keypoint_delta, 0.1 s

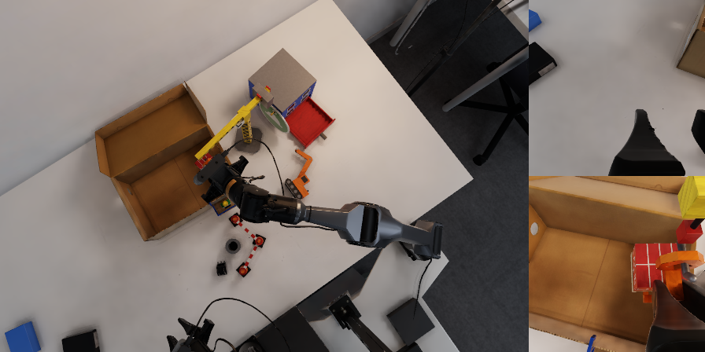R -133 883 161, -50 73 47, 69 1 72, 12. L -212 880 -239, -67 62 41, 53 2 85, 40. Camera 1088, 0 99 16, 100 0 0

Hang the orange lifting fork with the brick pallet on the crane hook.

R500499502509501510493500493 L500500500503500503498500496
